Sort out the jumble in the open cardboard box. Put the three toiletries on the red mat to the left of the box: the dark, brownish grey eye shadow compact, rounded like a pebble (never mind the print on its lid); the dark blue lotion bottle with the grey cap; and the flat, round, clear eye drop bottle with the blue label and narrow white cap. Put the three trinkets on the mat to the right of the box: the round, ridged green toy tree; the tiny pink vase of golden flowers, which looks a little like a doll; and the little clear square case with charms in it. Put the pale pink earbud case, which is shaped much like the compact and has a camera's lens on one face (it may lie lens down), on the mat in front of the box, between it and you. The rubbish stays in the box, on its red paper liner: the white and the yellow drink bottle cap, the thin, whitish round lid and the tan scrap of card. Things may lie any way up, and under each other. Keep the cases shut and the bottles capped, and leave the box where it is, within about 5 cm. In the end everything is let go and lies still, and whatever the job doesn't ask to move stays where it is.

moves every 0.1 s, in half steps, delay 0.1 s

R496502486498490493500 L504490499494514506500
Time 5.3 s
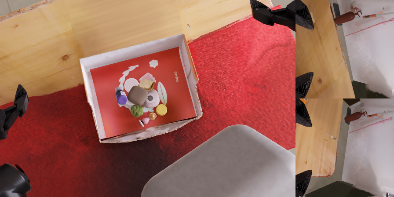C579 R569729361455560566584504554093e592718247 L409755310497557582600502503093e461718190

R493504475497478484500 L508478500488530513500
R492508458496464474500 L522464503483546522500
R490510445496454467500 L541460504479554527500e380456488
R488512438494450465500 L568466503478558529470e386450496
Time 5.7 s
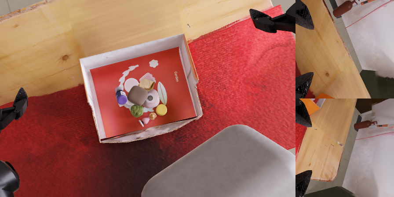C579 R567729354451567555572495569093e603715248 L413751309510565576597510479093e449715189

R486512437492450464500e603450520 L587472502478560529470
R487512435493448462500e596444528 L615482502477558526474
R487512433495448463500 L627484504479556527487
R486516431492448464500 L639490504480554523500
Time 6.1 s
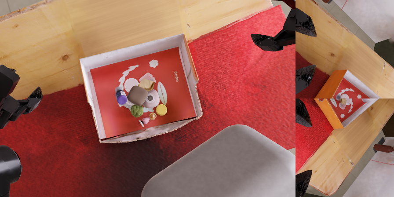C579 R565731342454582534540485590093e622706252 L431747309523579557578521440064e430706193

R485518428492448464500 L639494504483548520500
R487520440495448463500e559424554 L639498504483550522500
R488522444494448465500e549420566 L640502502480554523500
R495524456495448463500 L632510501480558525500
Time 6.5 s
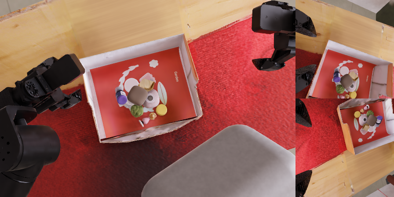C579 R562735329467593515501484599093e633694261 L458746309527589537549520415063e424700209

R493526462495448463500 L625518501477558526500
R497530476494450465500 L609526499477560526500
R497532482494450467500e484464564 L596530501479560527500
R500528494496462474500e485468554 L572540497479558527500
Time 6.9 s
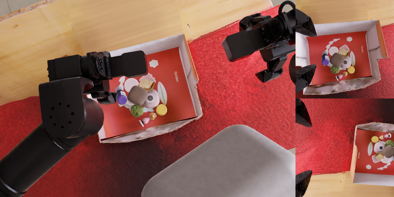C579 R560741321488599502461493592093e635684272 L482750309520597511507510401063e427695232

R504520501498472479500 L560546496479558527500e544456595
R503510503499486489500 L535554494477554526500e540452586
L518556497480554529500
Re503474516 L503548497485542522500
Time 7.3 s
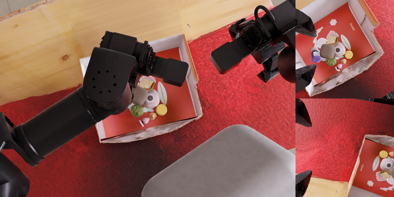C579 R561744321500600499446501584093e632681279 L493760307503600491466492406063e436688249

Re505470518 L501538496487530515500
R503496503 L496518501493514508500e512480523
L500506500e502484513
L494498505
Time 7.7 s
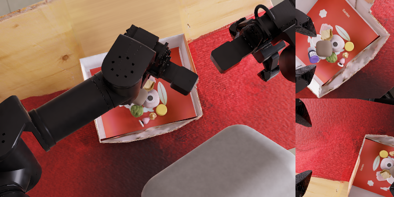C579 R561744321500600500446500584093e633678281 L494766306492598484451482414063e441686255

hold
hold
hold
hold
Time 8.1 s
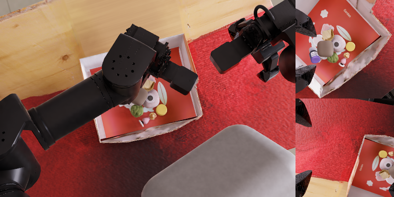C579 R560744321500600499446500584093e633678281 L494766306492598484451482415063e441685256

hold
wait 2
L506516500500492500500
L510530501500482500500
L509548492500488500500
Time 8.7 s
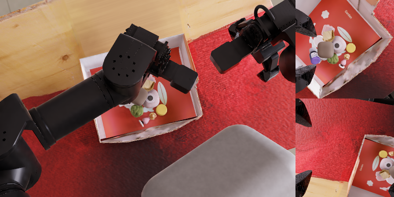C579 R560744321500600499446500584093e633677281 L494767307492598484455483413063e442685256

L504558489e511510497
L498552487e506504500
L494536492
L497526497
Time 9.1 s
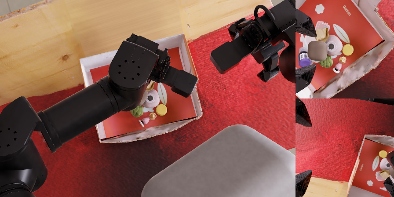C579 R560744321500600499446500584093e633677281 L495777306493599484458483411063e444688255

L500528494
L502520492498500499460
L502508494498500499460
L503502497500500500466
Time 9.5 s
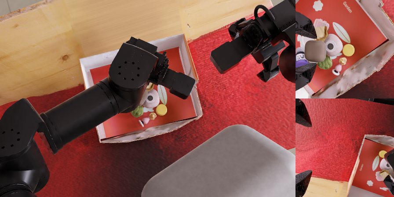C579 R560744321500600499446500584093e633677281 L494781305493598484458483411053e445689255

L503502499500500500472
L503502497500500500472
L503502497500500500472
hold
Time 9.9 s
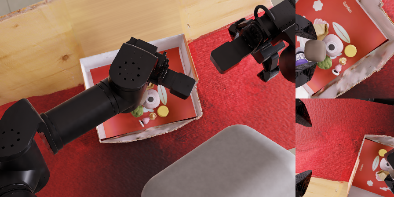C579 R560744321500600499446500584093e633677281 L494781305493598484458483411050e445689255

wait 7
L500478500
L500456500
L492418506
L483392507505498497490
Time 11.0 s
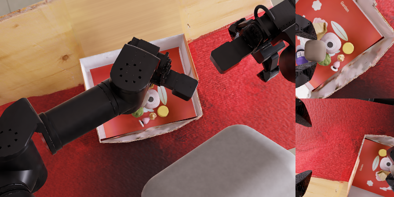C579 R560744321500600499446500584093e633677281 L495776303492598483457481412050e442687254

L453386496508498496490
L422394480508500496490e400432471
L389424467505500497490e387430446
L373448464506500500490
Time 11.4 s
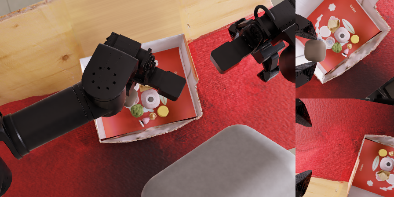C579 R560744321500600499446500584093e633677281 L485756300495599486457485411050e428678250

L366476454504498499490
L368484454
L366500454504498499490
L368514452505498497490
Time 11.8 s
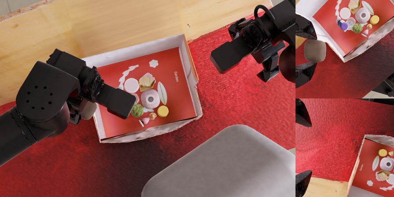C579 R560744321500600499446500584093e633677281 L460752291496599489456488411050e410669232

L377542451505496497490
L382562455504496499490
L409596463503496499490
L431618472
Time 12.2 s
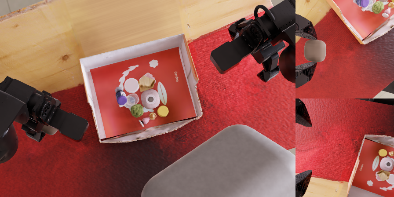C579 R560744321500600499446500584093e633677281 L438762283499600493456493410050e402666215

L464616480500498500490
L485602489
L497574495
L495552496
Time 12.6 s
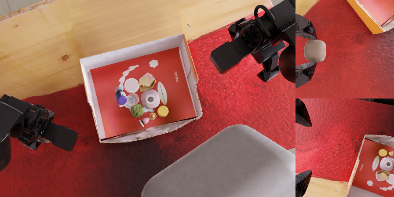C579 R560744321500600499446500584093e633677281 L432783279499600494457494410050e404671215

L495524503500500500514
L495506503500500500514e503512497
L497498503500500500512e502508494
L497498503500498500506
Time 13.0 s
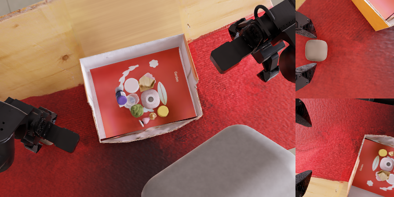C579 R560744321500600499446500584093e633677281 L432788279500600493457494410059e405674216

L494498505
L494498505
L496498505
L499498504
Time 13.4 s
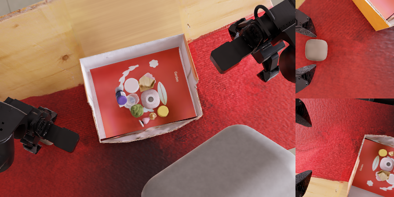C579 R560744321500600499446500584093e633677281 L431788279499600493457494410062e406674216

L499498504
hold
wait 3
R480502492500494500500 L499474502
R459506483500488500500 L501450503
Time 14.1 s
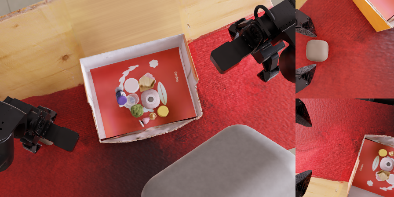C579 R560744321500600500446500584093e632678282 L431787279499600493457493410062e405673215

R425510470500478500500 L500412508504490499500
R407512463500470500500e439522542 L500388508506480500500
R387516454497464501460e424518549 L510372520508470500500
R382514455500464500460 L525370527508466500500
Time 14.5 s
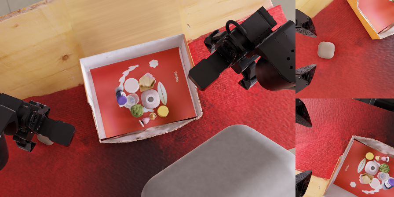C579 R545746315500600499433501574091e623683287 L431769280500600494467495406062e402668212

R376516453500464500460 L548392540508468500500
R377518451500464500475 L562414549506472500500
R380522454500466500490e394504538 L563444541505482497500e515522540
R380528454500466500500e392494537 L547462531505488497500e513520531
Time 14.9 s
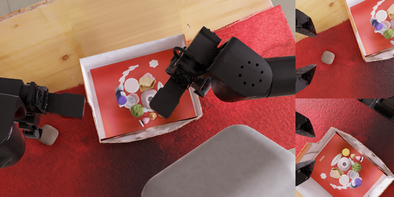C579 R521750305500600499417501556050e603688294 L439750288499600498490498401062e402665214

R389542459503460499500 L524486512503494499500
R394554458501456498500 L511496504
R422568467499458497500
R444574478500460500500e444494504
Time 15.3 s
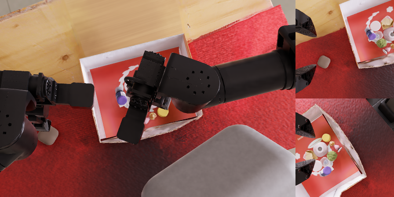C579 R499759297500600500404500529049e585688298 L443746291500600500493500400062e404668218

R476564490501470498500e469490507
R490546499501478498500
R496524501500490500500
R500508500
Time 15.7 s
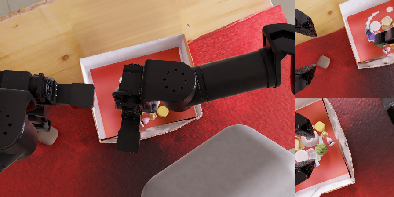C579 R494770295500600499401501510049e578688298 L443746291500600500493500400062e404668218

hold
hold
R497520497
R497538497
R500552494
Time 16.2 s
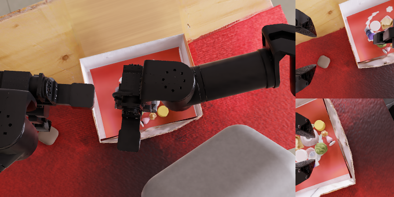C579 R493773295500600500400500510049e577688298 L443746290500600500493500400062e404668218

R499554496
R501544496
R501534496
R499528497
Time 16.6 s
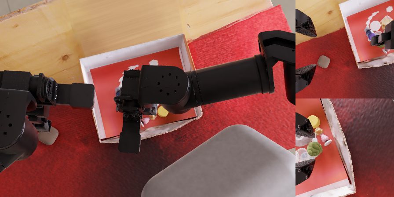C579 R493782295500600500400500510049e576691296 L443746290500600500493500400062e404668218

R499528496
R499516496501500498460
R499506496501500498460
R497500497500498500468
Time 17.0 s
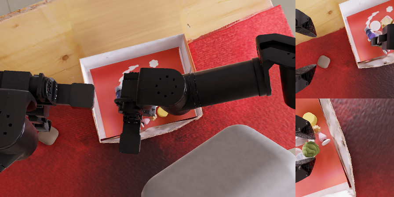C579 R493786295501600500400501510034e575692295 L443746290500600500493500400062e404668218

R501502498500500500483
R500502500500500500483
R500500500500500500483
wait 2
R499478497
R499456497
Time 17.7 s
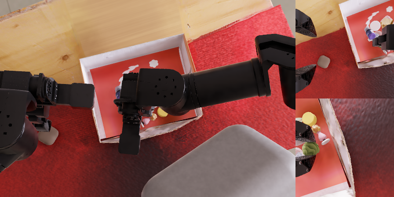C579 R493785294501600500400501510026e575692295 L443746290500600500493500400062e404668218

R499420504
R503396509
R526382517
R552382521
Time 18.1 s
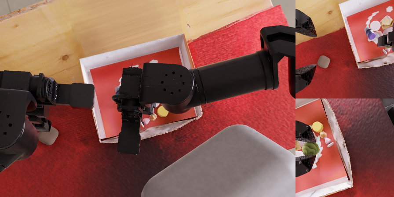C579 R495770294502600499400502509026e579688298 L443746290500600500493500400062e404668218

R587408531
R604430535
R625456537
R627470537
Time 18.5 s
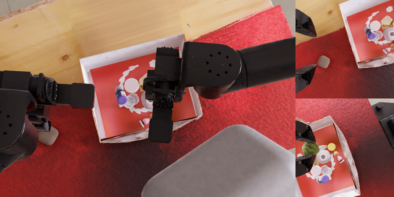C579 R513753299501600499400501509026e598679301 L443746290500600500493500400062e404668218

R631488537e626442472
R630496539e619442462
R633510537
R631520537
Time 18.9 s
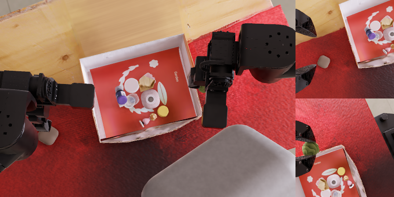C579 R539751306500600500400500509026e622669295 L443746290500600500493500400062e404668218

R626546533
R618566531
R594596521
R571616516
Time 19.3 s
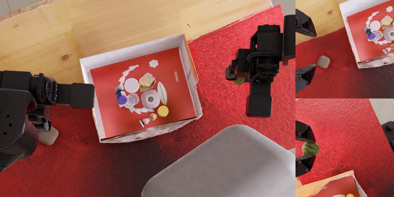C579 R561761313500600501400500509026e635663286 L443746290500600500493500400062e404668218

R539614502
R516602495
R502574494e479544500
R503552497e484534497
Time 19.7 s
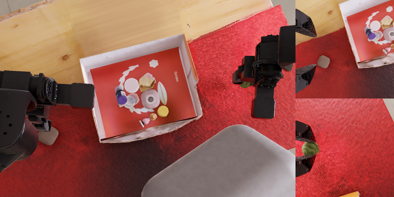C579 R568782314501600500400501509026e634669286 L443746290500600500493500400062e404668218

R500524500500500500519
R498508499500500500519
R500500500500500500516
R500500500500500500508
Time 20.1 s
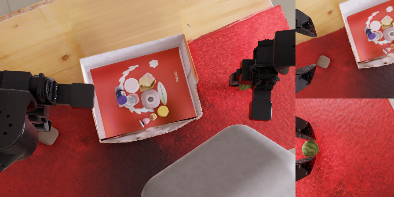C579 R568787314501600500400501509040e632672286 L443746290500600500493500400062e404668218

hold
hold
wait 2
R500476500 L519504506501510498500
R500452500 L538508512503522497500
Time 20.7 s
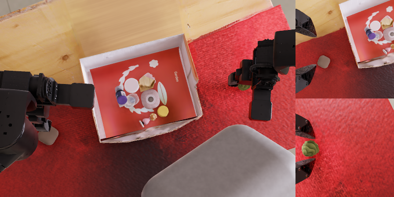C579 R568786314501600500400501509044e633672285 L444746291500600500492500400062e404668218

R498422506499520502500 L566516523506540495477
R498404506501538503500 L583520530508550496477
R494396506502552501500 L599526537508560494481
R489396503502560501500 L605530539508564494493
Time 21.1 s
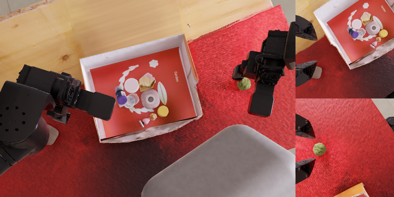C579 R569771314501600499404501529044e637666283 L458750295504600504463505407044e406670224

R466404508501562503500 L594544536508564494500
R450414512501562503500 L582554532510566495500
R432432516501556503500 L555564524508560494500e534526540
R424446516501548503500 L540570519506556495500e535524536
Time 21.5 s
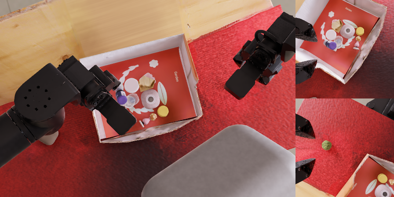C579 R563754316501600499428502569044e637664284 L477759301511599507425513436040e413674234

R436462511501534503500e445540535 L522560511503540497500
R453472510501524503500e459528525 L513546506503528497500
R478488504499512502500 L500522506503514499500
R491494503 L497506503
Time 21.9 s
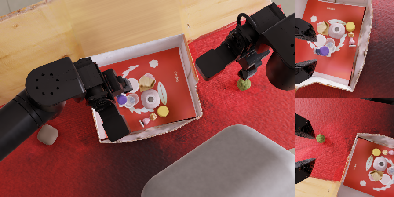C579 R553747318500600499446501584044e628671290 L482769303516598507411517458040e417677239

L499498504
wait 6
L503520503
L506540506
L508546500
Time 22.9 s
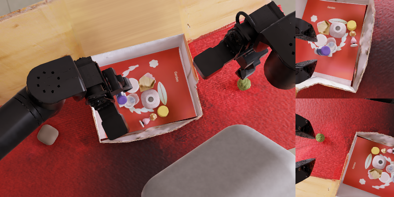C579 R552746319500600499446501584044e627671291 L482771305516598508410518459040e418678240

L508542496
L506536495
L506534495
L504520495497498501460
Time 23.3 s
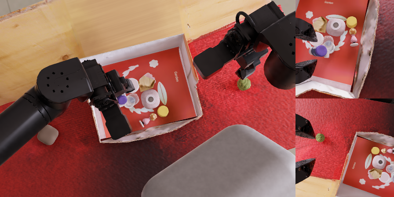C579 R552746319500600499446501584044e627671291 L483779305516598507410518459040e421681241

L502508494500498500460
L501502496500500500469
L499502496498500499475
L499502496498500499475
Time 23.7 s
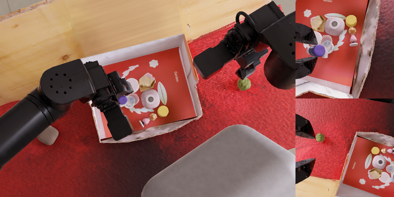C579 R552746319500600499446501584044e627671291 L484780305516598507410517459026e422682242

L501502498500500500475
hold
hold
hold
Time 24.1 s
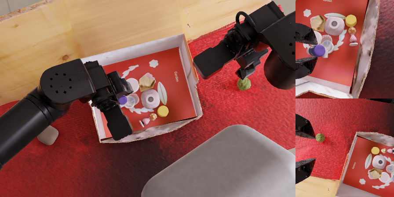C579 R552746319500600499446501584044e627671291 L484780305516598507410517459026e422682241

hold
L501480498
L501458498
L498418506504500501490
L495390511508500502490
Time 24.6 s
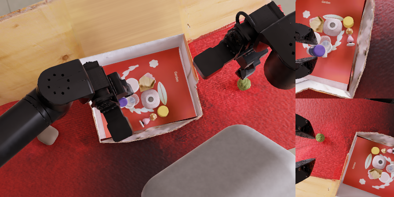C579 R552746319500600499446501584044e627671291 L484776303515599506410516459026e420680240

L481376494513502504490
L462376474518502508490
L436408442518502510490
L419436424518502510490e436462382
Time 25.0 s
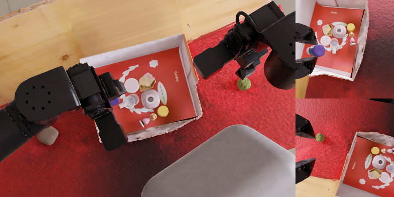C579 R552746319500600499446501584044e627671291 L478754299511598514409516461026e411672231

L407476410516500509490e446462364
L406500406514500509490
L415542410514500509490
L423572417513502511490
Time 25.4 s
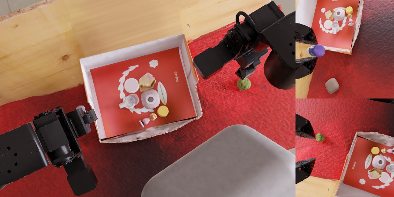C579 R552746319500600499446501584044e627671291 L460750283505596527408515464026e401664207

L451604434510502509490
L473620458510500507490
L493616475
L502604482
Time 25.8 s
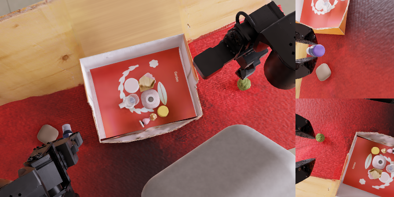C579 R552746319500600499446501584044e627671291 L451769274499593536407512466026e401664196

L501572496
L499554497
L499526502499500502514e508522500
L499508502499500502514e505512497
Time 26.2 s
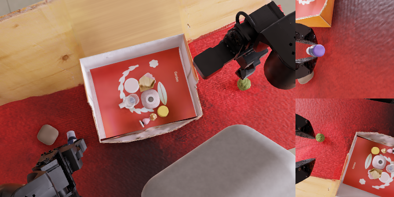C579 R552746319500600499446501584044e627671291 L451783272499594535407512466026e403671199

L500498506500500500513
L499498504500500500506
L498498506
L498498508
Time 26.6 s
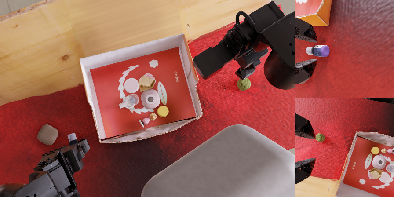C579 R552746319500600499446501584044e627671291 L451784272499594535407511466039e403672198

L498498506
L499498504
hold
hold
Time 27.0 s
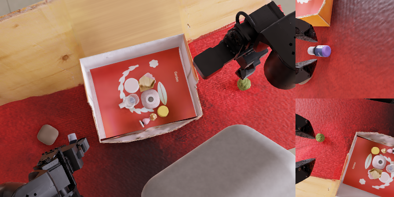C579 R552746319500600499446501584044e627671291 L451783272499594535407511466039e403672198

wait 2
R480504490 L500478492
R458508481496502499500 L502454482
R426514462495500496500 L501424471495480494500
R407518456495500496500 L501406465490462493500
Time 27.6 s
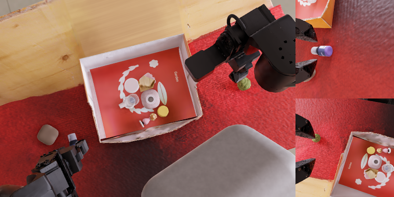C579 R547747316501600498447502585044e621674294 L451778270498594534408511463039e402669196

R388522444493498496485 L495400477488448490500
R386522448493500496485e367514542 L491406489487442488500
R383526445495500496488e364508533 L472420516485438489500
R388526450497500495495 L459432537485438489500
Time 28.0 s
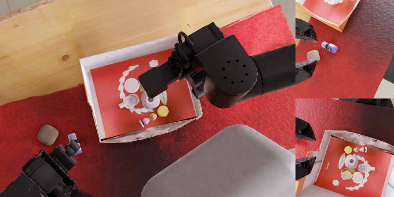C579 R524751305503600493448508585033e597680301 L449760265494598521430511430039e400662192

R394546444493500496500 L442444570488438490500
R402562444491500495500 L430456583487438489500
R432580449492502493500 L431464587488442490500
R454590458492502493500 L434468582490446493500
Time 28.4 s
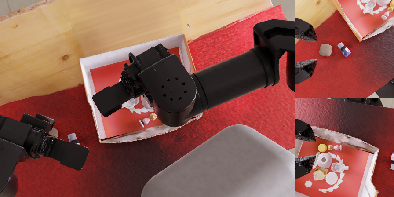C579 R503761295506599489448513585031e574685300 L438751276497600506468504405039e400662199

R484580472492502493500 L454478559494460494500e508526540
R498560480495502496500 L467484544497472497500e508522528
R502530492 L486494517497486497500
R502510494 L496500505
